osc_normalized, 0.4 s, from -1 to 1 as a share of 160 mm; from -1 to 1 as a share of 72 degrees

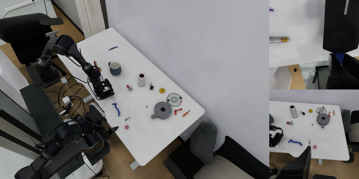R 100 -297 356, 76 3 -64, 8 -100 4, 100. L 199 27 48, -3 -2 -100, -15 -99 3, 16. Camera -2 -611 1095, 34 43 -84, 78 -62 0

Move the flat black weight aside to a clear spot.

[0.000, 0.000, 0.000, 0.000, 0.000, 0.000, -1.00, 0.355, 0.310, 0.334, -0.008, -0.039, -0.180, 1.00]
